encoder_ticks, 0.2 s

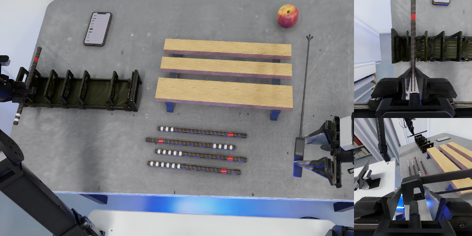R joints -18 82 54 -80 -58 -98, 213 -217 164, 8 85 -51, 95 -23 -22, 56. L joints 38 120 104 -61 11 38, 386 553 111, 30 -2 -96, -4 -100 1, 12. Camera -16 0 863, 41 10 -91, 5 -99 -9
1838,2986,2662,1134,1394,929,56,2481,3409,3237,1354,2177,2484,12

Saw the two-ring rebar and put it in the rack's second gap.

1838,2986,2662,1134,1394,929,16,2484,3430,3184,1427,2178,2487,0
